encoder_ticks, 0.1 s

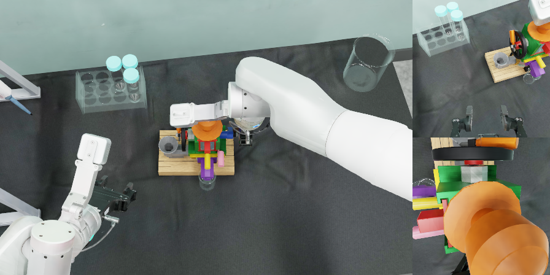R joints 97 7 -122 -60 48 45 42, 571 -61 110, 27 -2 -96, 96 -8 27, 13. L joints -13 62 23 -125 -90 51 33, 447 203 172, 66 -26 -71, -38 -93 0, 43. Camera 86 69 1083, 44 -5 -90, -11 -99 0
3150,2124,654,1370,2593,2557,2527,13,1896,2753,2304,627,1027,2625,2424,43

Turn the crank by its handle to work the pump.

3146,2132,659,1353,2598,2566,2514,0,1896,2753,2304,627,1027,2625,2424,42
